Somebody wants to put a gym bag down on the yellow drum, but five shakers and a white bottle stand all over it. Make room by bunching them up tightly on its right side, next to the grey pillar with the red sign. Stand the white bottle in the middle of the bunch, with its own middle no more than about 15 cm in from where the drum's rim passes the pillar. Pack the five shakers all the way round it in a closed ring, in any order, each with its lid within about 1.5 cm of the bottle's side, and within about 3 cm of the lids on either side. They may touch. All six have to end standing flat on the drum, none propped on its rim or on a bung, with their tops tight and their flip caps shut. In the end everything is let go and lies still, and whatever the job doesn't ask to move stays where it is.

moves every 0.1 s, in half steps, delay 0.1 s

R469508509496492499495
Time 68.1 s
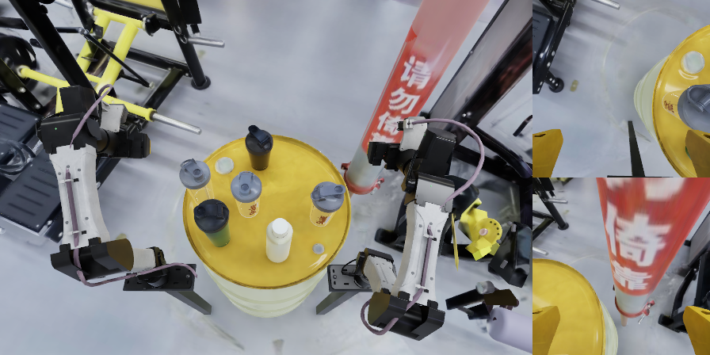C560 R586667374498553585600503501094 L407668370498588547600502499094

R437516520492484500495
R402526529486476499491
R388530536482476498491
R381528539482476498491
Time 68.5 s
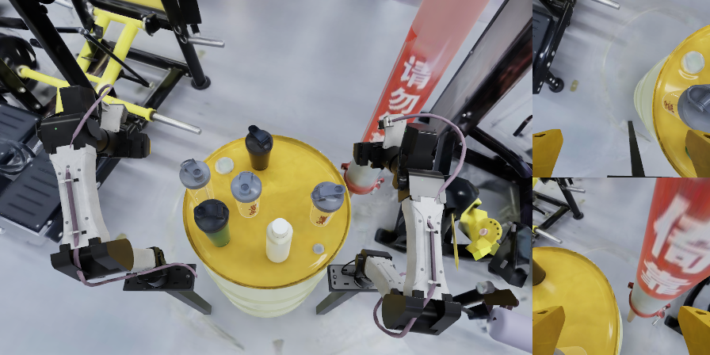C560 R572671378485558580599503516084 L407668370498588547600502499094

R383520541484478496491
R382506545489478495491
R379498546491478496492
R376498550493478496495
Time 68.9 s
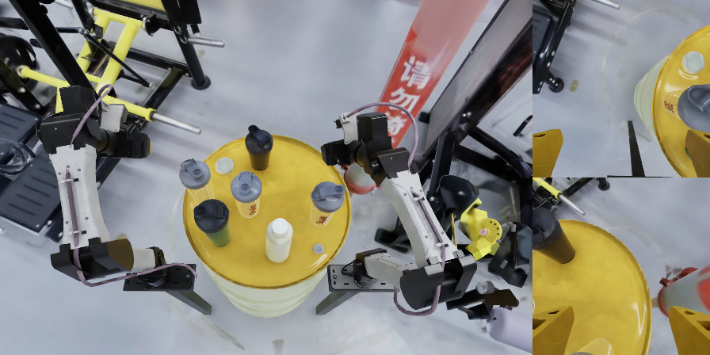C560 R549681383473570566594504535071 L407668370498588547600502499094

R374500549493476494500
R373504549491474494500
R371504548491472494500
R369504548493470494500
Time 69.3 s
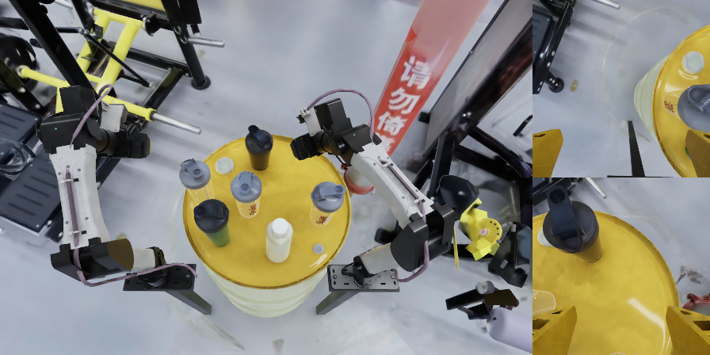C560 R527686390466578553587504550068 L407668370498588547600502499094

R365504547493468494500
R388500538497472495500
R408496531499476498500
R446486518502484500500
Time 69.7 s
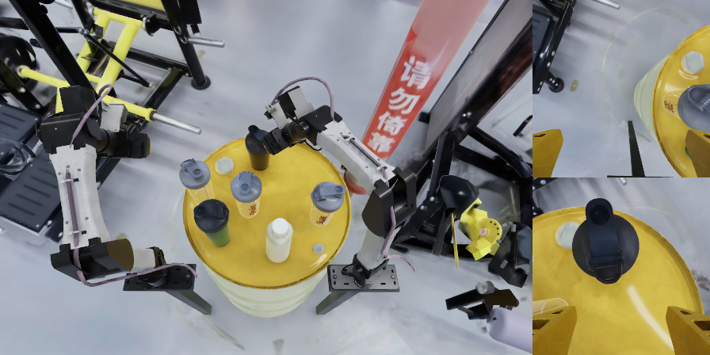C560 R508691397464584541579503562068 L407668370498588547600502499094

R468476513505490503500
R482476508507494504500
R484476506507494504500
R484480506505494503500
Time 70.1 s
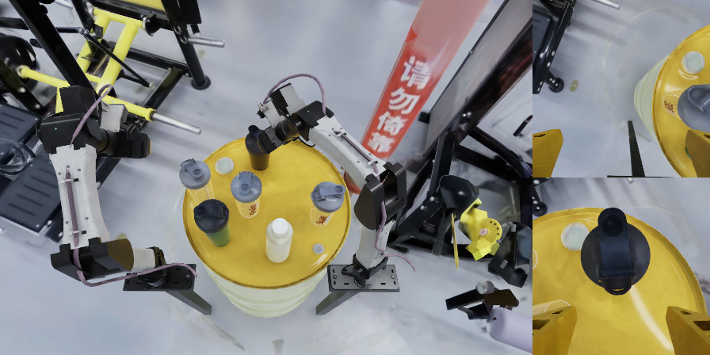C560 R505692398463584539576503564068 L407668370498588547600502499094

R484480506505496503500
R486484505505496503500
R491494502
R496498501
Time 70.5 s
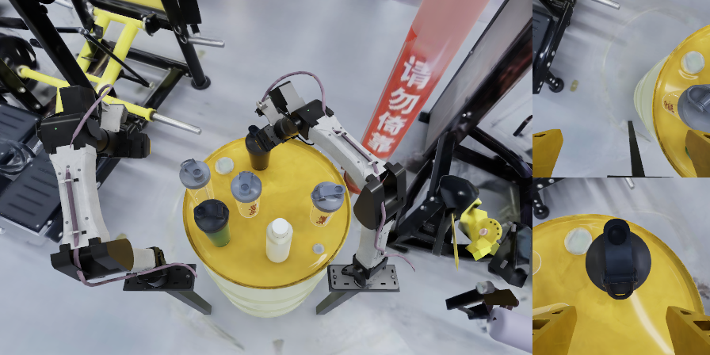C560 R503689399461583540575503566068 L407668370498588547600502499094

hold
R497498503
hold
hold
hold
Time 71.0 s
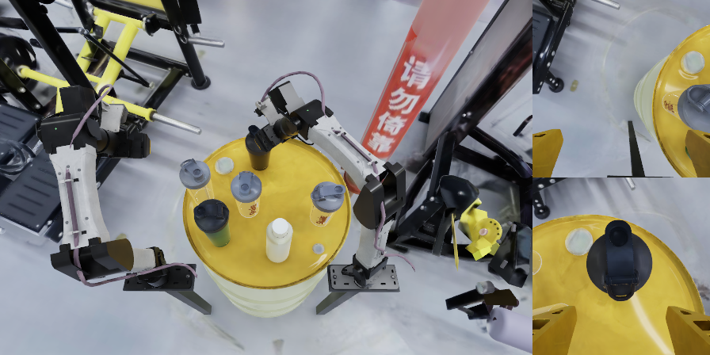C560 R503689399461583540575503566068 L407668370498588547600502499094

hold
R489524512500498500500
R478550521500494500500
R476576523497494497500
R482596514491496494500
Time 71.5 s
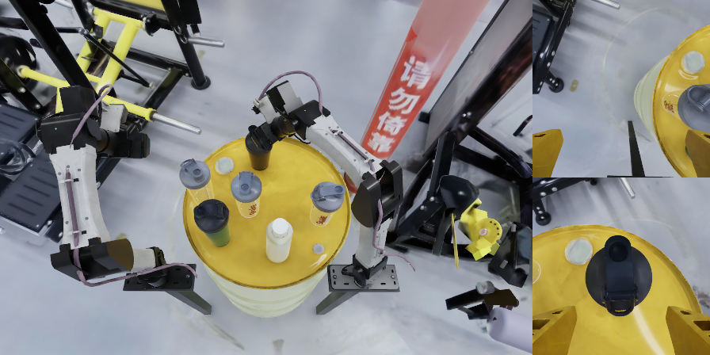C560 R500691403458580543574502567068 L407668370498588547600502499094

R491590502489498493500
R499574496489498493500
R504550491493498494495
R507534489493500494495
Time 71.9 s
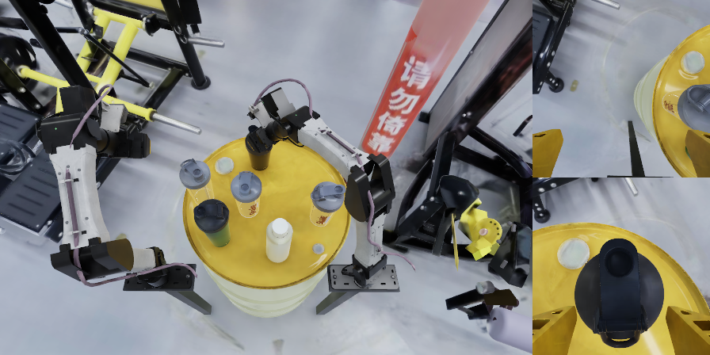C560 R497700406458581542573502568066 L407668370498588547600502499094

R509530488493500494491
R509530488493500494491
R509530488493500494494
R509530488493500494500
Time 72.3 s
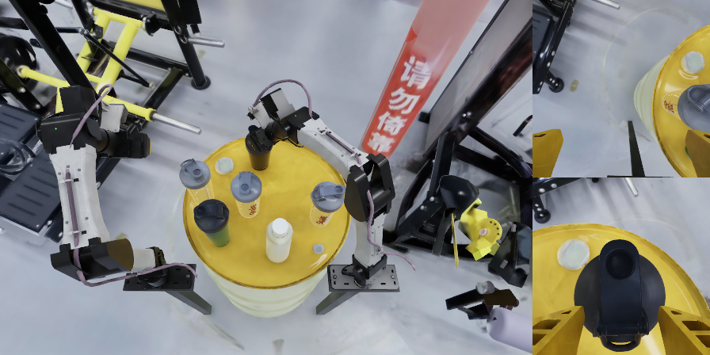C560 R496701406458581542573502569055 L407668370498588547600502499094

R509524490495500497500
R505514495
R503506497
R502498500500500500495
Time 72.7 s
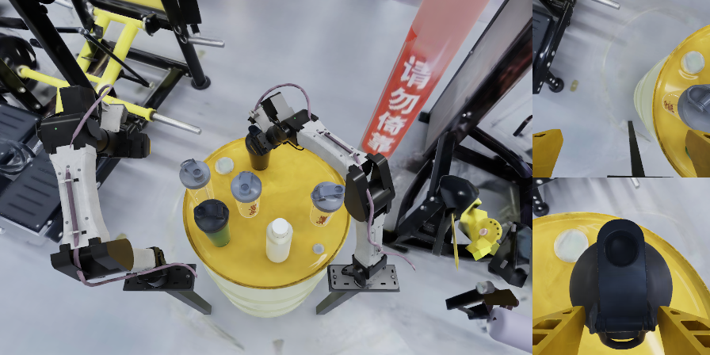C560 R497704404460583539573503569054 L407668370498588547600502499094

R502498500500500500495
R500498500500500500491
R500498500500500500491
R502498500500500500491
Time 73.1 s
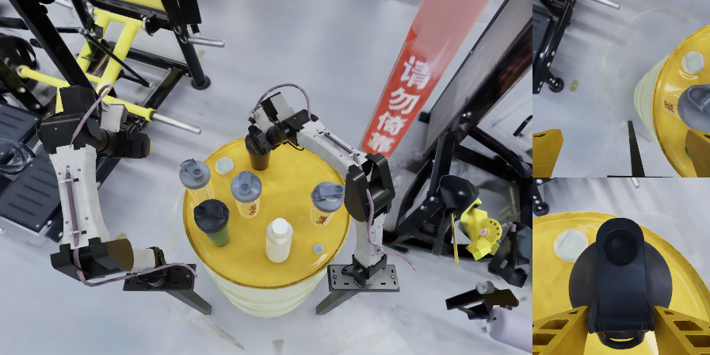C560 R497704404460583539573503569044 L407668370498588547600502499094

R502498500500500500491
R500498500500500500495
R500498500500500500495
R500486500500500500495
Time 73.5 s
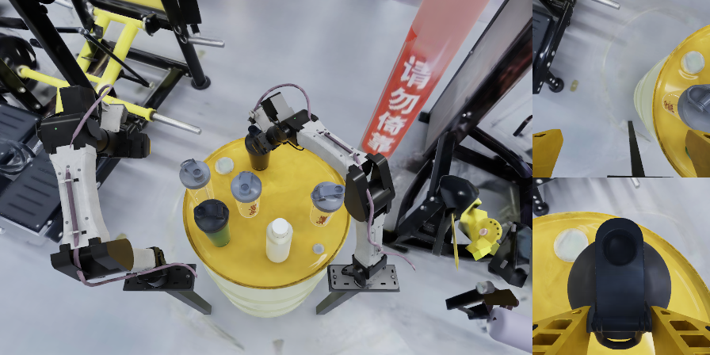C560 R497704404460583539573503569042 L407668370498588547600502499094

R500476502500500500506
R500462502
R496450507
R493454513507500506500
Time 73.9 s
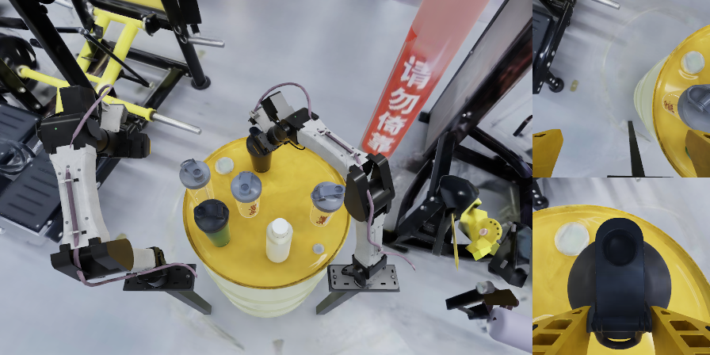C560 R499703403462585536573503569042 L407668370498588547600502499094

R490460514509500506500
R493470511507502506500
R493470511507502506500
R493470511507500506500
R493470511507500506500
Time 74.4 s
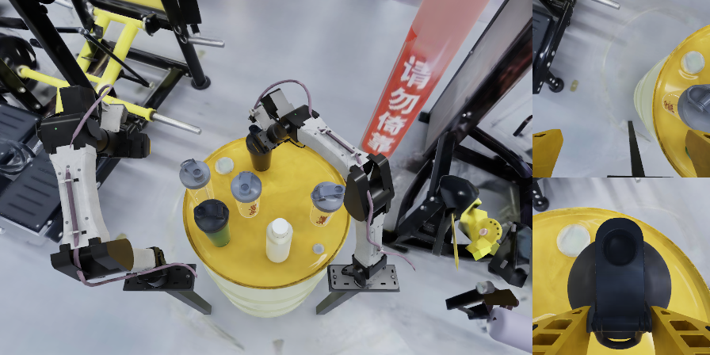C560 R498702403461585537573503569042 L407668370498588547600502499094

R493474511505500505500
R496482507
R499492504
hold
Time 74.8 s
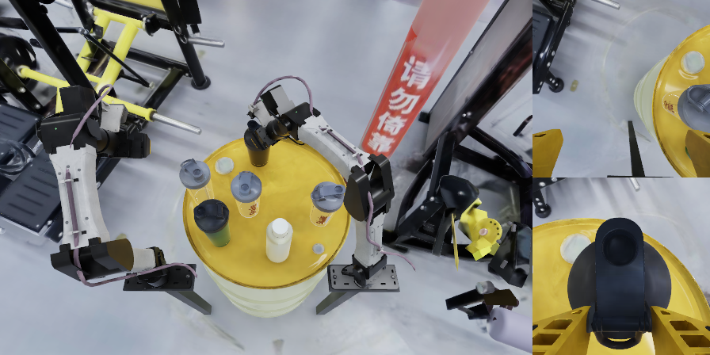C560 R497698405459583539572503569042 L407668370498588547600502499094

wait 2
R524502496500502498500 L527510500504486499495
R548504491500504498500 L553520501509472498495
R591506481500510498500 L579524497515454498491
R631498479502516500500 L580520493519436497491
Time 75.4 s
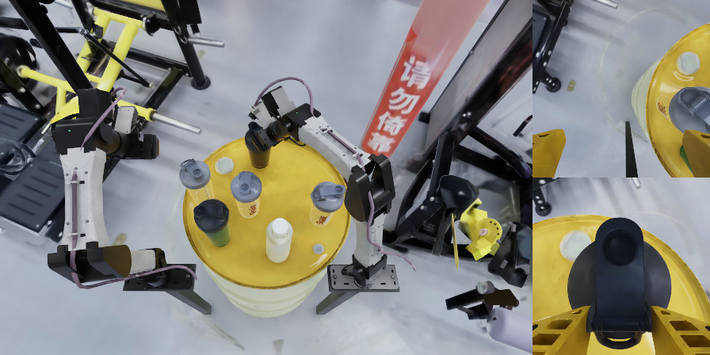C560 R500700403460584538573504569042 L415672371498588547600502501088

R652482478506520501500 L578522493523424498491
R650478475508520502500 L572526499527414500491
R644490470504518501500 L571526503531408501491
R640504469502516500500 L572526510534404504491
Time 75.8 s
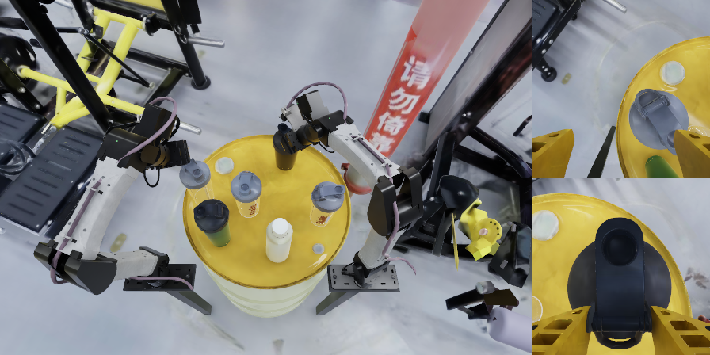C560 R524699401465583543581503559042 L434678369486585551597502524074

R625518471502512500500 L557522510533412506494
R610526472502508500500 L551504519539422501500
R579522474 L528478521540446496500
R555514477 L510470519535466492500
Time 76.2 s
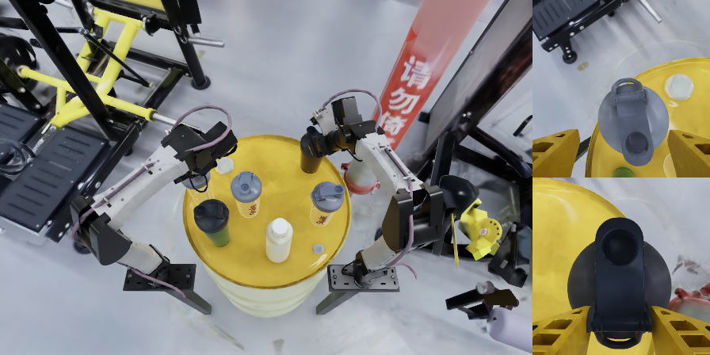C560 R545701398470583546586503550042 L446686369461580546582507557067

R527512482 L497470514524480494500
R512512484 L497474512517490498500
R504516484 L500476508512496501500
R504518484 L500478508510498500500
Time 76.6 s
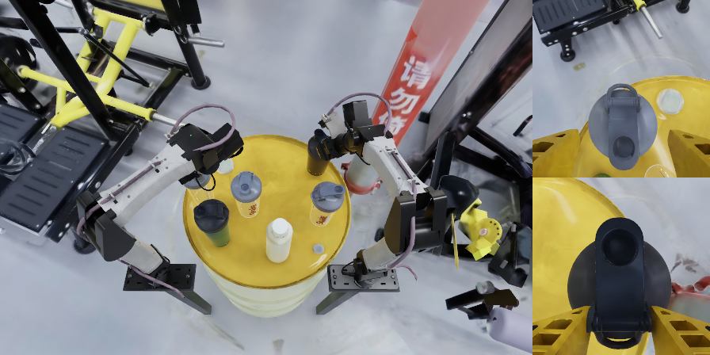C560 R549703397469583546586504552042 L447685370458577549575499566067

R505512487 L501484506506500501500
R507508487 L499492504
R507504487
R507504487
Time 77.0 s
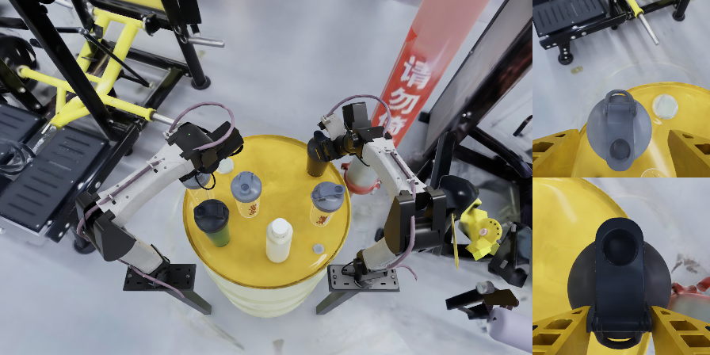C560 R549704397468583546585504552042 L447682371458575551574496567067

R507504487
R507504487
R505504489
R503504495
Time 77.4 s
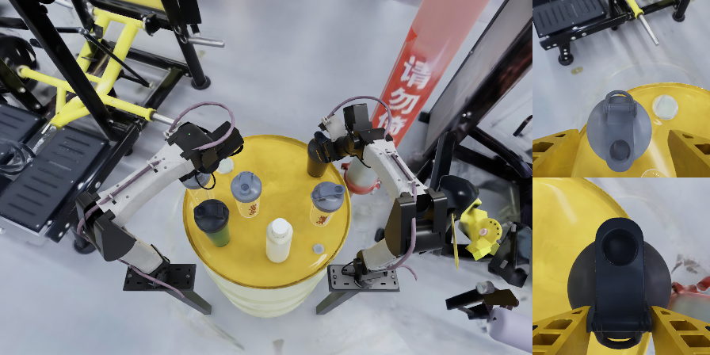C560 R549704396468583547585504552042 L447682371458575551574496567067

R503504497
R500502498
hold
hold
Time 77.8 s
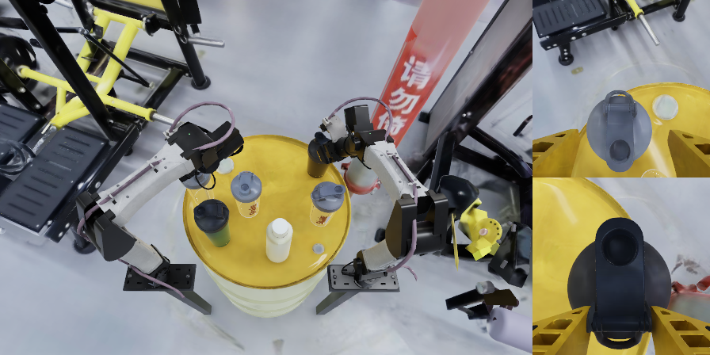C560 R550704396468582547585504552042 L447682371458575551574497567067

hold
R500502500500502500525
R500502500500502500525
R500502500498502500513
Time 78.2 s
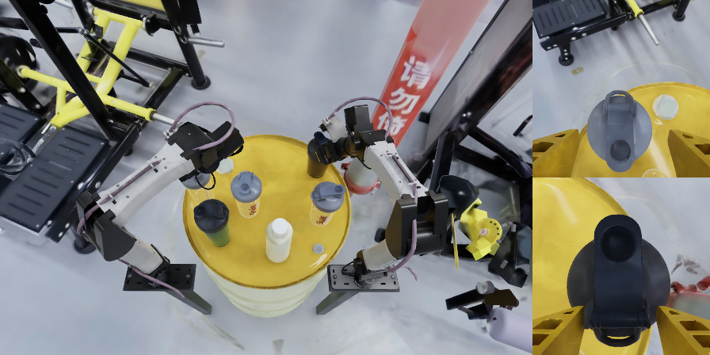C560 R550704396468582547585504552059 L447682371458575551575497566067

hold
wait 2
R502462500506502499500 L495520505498498501500
R506422501512502501500 L487538511495498505500
R516380485524502504500 L475564517492498506500
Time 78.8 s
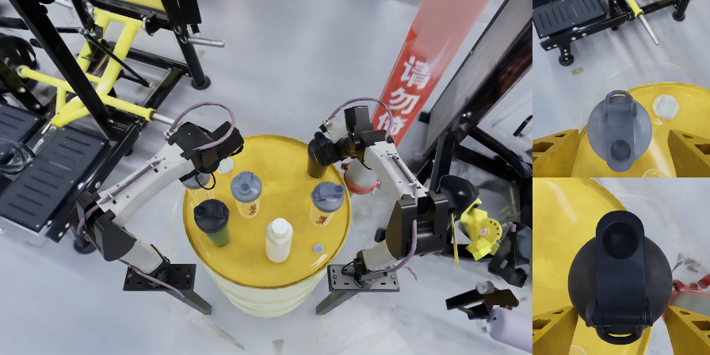C560 R550704394468583546585504552066 L447683371458575551575497566067

R527350476536502505500 L469582519489498510500
R553398435541506508500 L466576514490500508500
R570452408543506511500 L470564511492500506500
R581474390528504505500 L476548504493500504500
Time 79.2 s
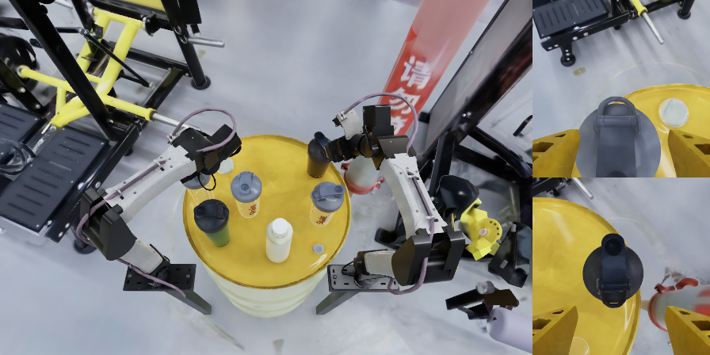C560 R557686387468572562588497548066 L444693375455575549574500567067

R577462397516502502500 L479534501
R571430413500500498500 L484524498498500501495
R568410418488498499500 L486518497498500500495
R557410446486494499500 L489512495498500500491
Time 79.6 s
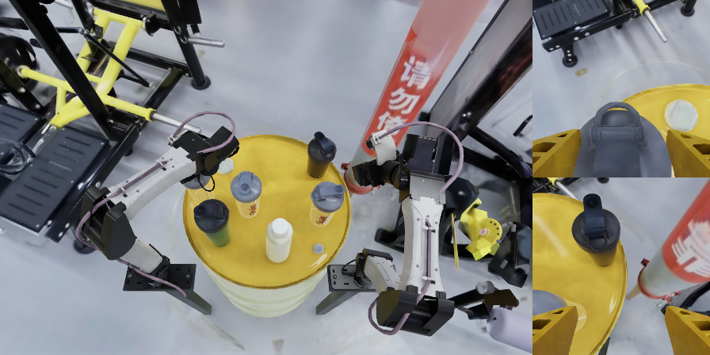C560 R573680366474571565593500537066 L443697377455575549575503566064

R546432466484490500500 L489508495498498500491
R522466487490486500500 L489508495499498498491
R511480507503486497500 L489508495500498498491
R501488511507488498500 L493506494500498498491
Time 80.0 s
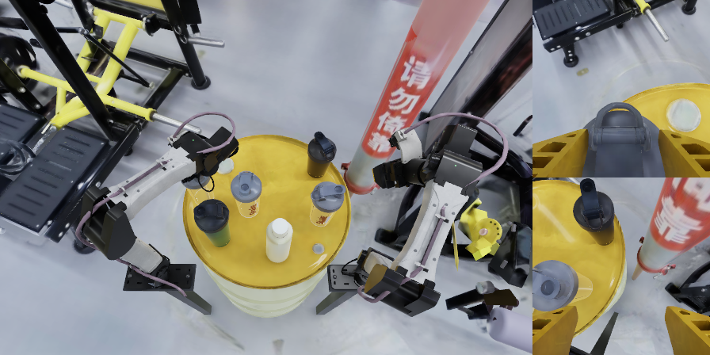C560 R580672359473578557593505536066 L442698376454575548575504566051

R497486505506492499500 L495500495500498498491
R497486505506494501500 L497498497500498498491
R497486505504496501500 L498500500500498498491
R499490506 L498488500502500500495
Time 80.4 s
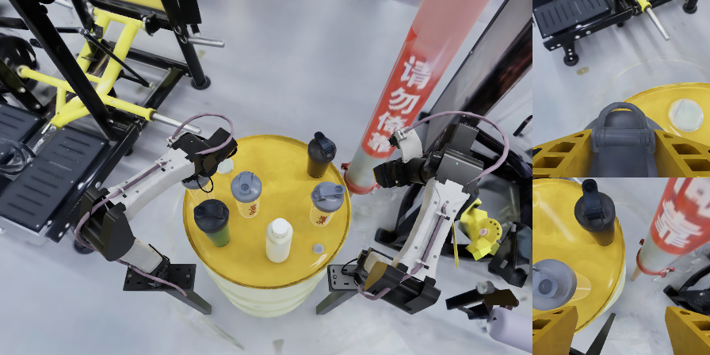C560 R580671360472577557592504539066 L441699376455575547575503566042

R499494504 L498478500502500500495
L500464500502500500495
L501452502502500499506
L506454510507500498500
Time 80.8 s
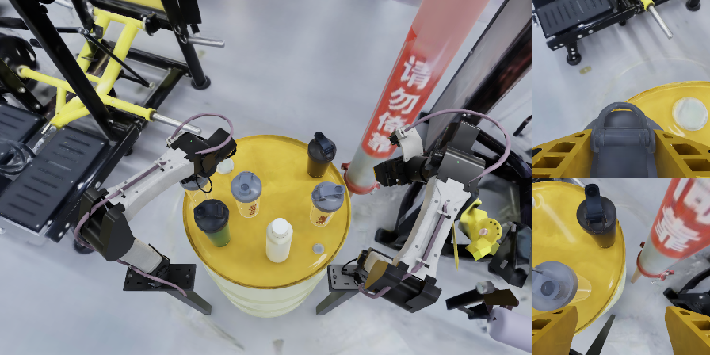C560 R580670360471577557592504540066 L441698375454576546575505566042

L507466512509500496500
L504476509507500498500
L502478507
L502478509
L502478509
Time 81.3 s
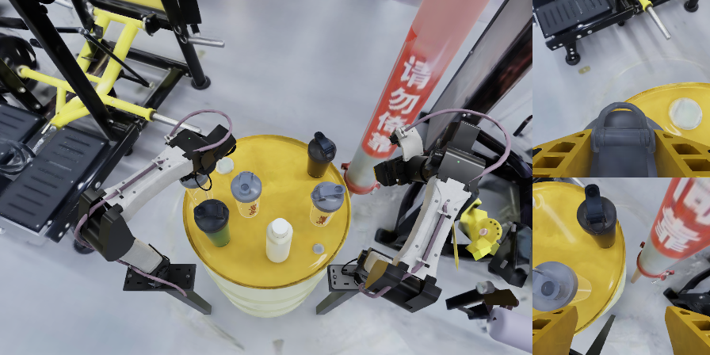C560 R580670360471577557591504540066 L441695375455576546575504566042

L502480507
L501486504
L500492502
L498494501
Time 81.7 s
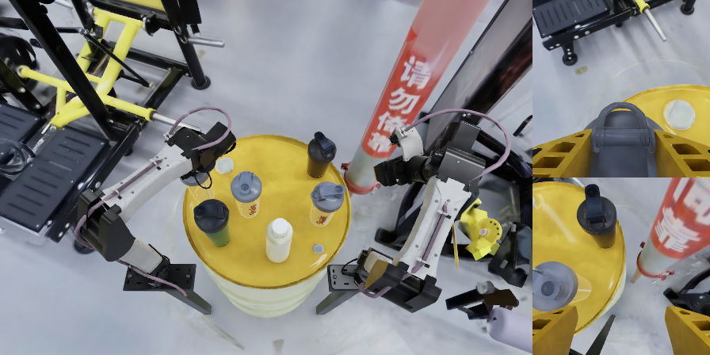C560 R580670360471577557591504540066 L442693376456576548575502566042

L498496501
L500496502
hold
hold
hold
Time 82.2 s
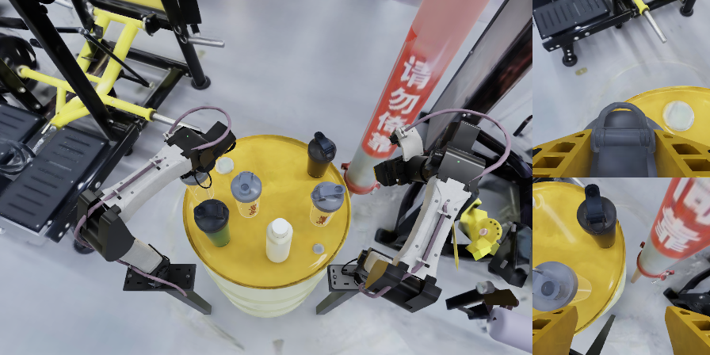C560 R580670360471577557591504540066 L442693376456575548575501566042

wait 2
L520502511500506502500
L539502524500512502500
L575506545498528501500
L606518561495542505500
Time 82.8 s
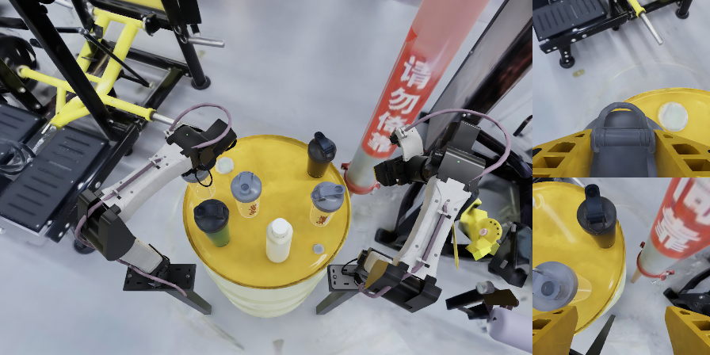C560 R580670360471577557591504540066 L444691378457575551577500564042

L630522567493556504500
L635524562490566506500
L639522553488576507500
L643524548487582509500
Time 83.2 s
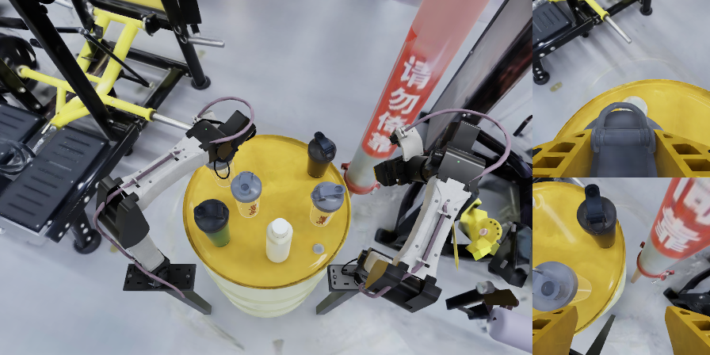C560 R580670360471577557591504540066 L463690390472573563590498543042

L649526537487586511500
L656530528487588511500
L662532519487590509500
L667530515490590508500
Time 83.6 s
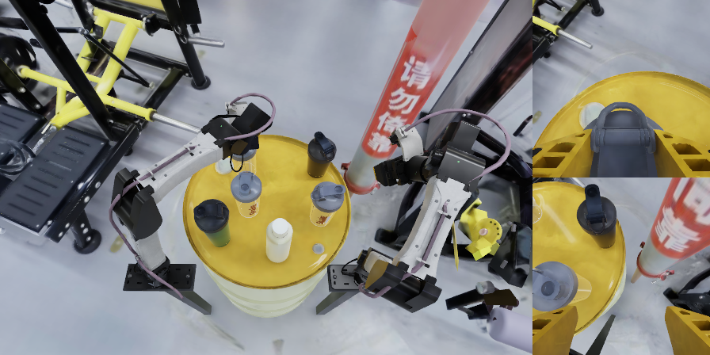C560 R580670360471577557591504540066 L483690397496573568600501505042

L669534509490586506500
L670538505491582504500
L656546502491570502500
L643552498492560500500
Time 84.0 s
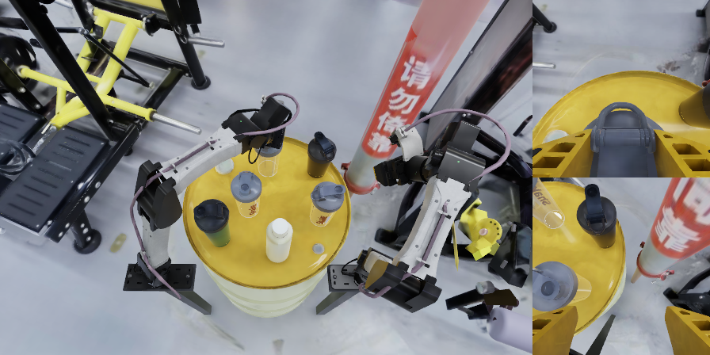C560 R580670360471577557592504540066 L506692401519574564594504467042

L613546495492544500500
L589536491492534498500
L558530490495522497500
L538534487493516496500
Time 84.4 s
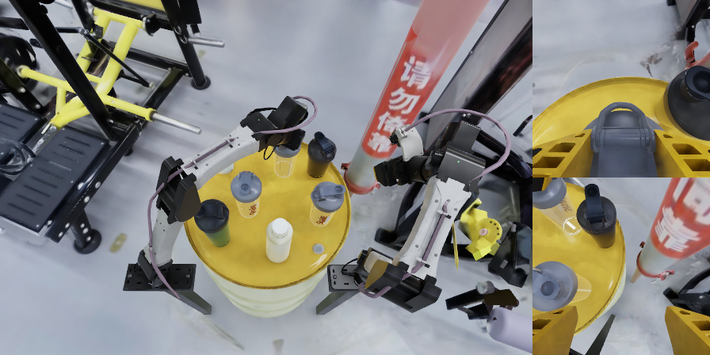C560 R580670360471577557592504540066 L520695402530575559586504450042

L530540489492512498500
L528546488492510498500
L526546488492510498500
L524548485490510500500
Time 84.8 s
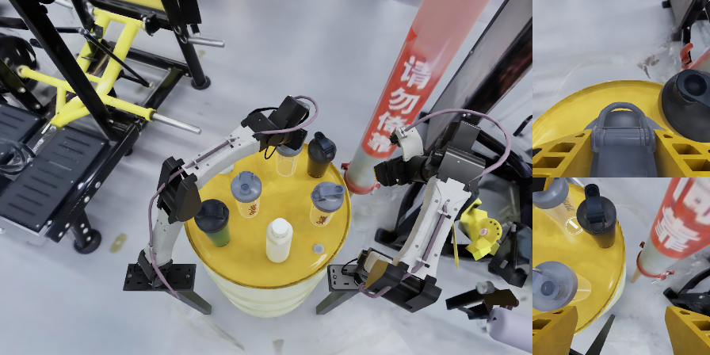C560 R580670360471577557592504540066 L521694403532574559585504448042

L521550482489510501500
L520548484489508501500
L521548482489508501500
L520548484489508501500
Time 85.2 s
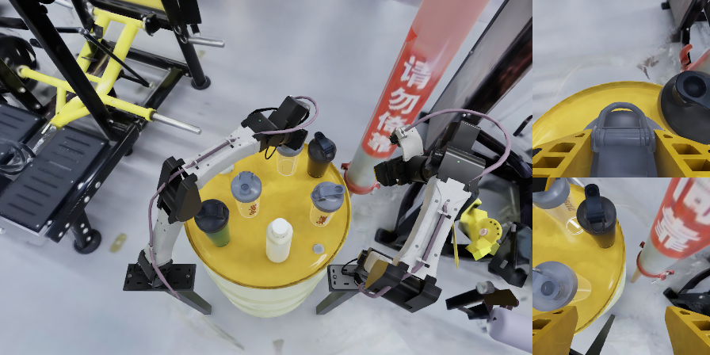C560 R580670360471577557592504540066 L522695403533574559585504448042

L518544486489508501500
L513534491492506500500
L507516496
L503512497
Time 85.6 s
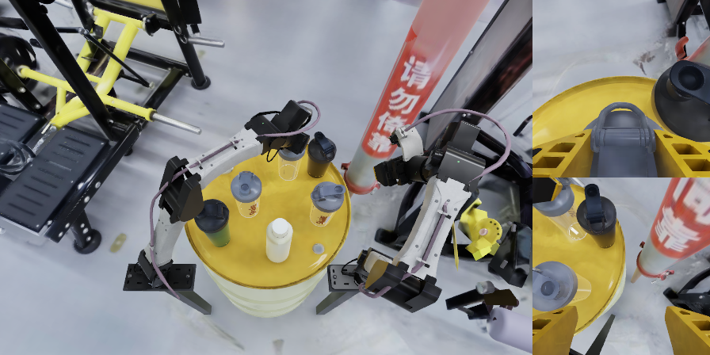C560 R580670360471577557592504540066 L524699401534575556584503445042

L501512496
L501512496
L501512496
L501512496
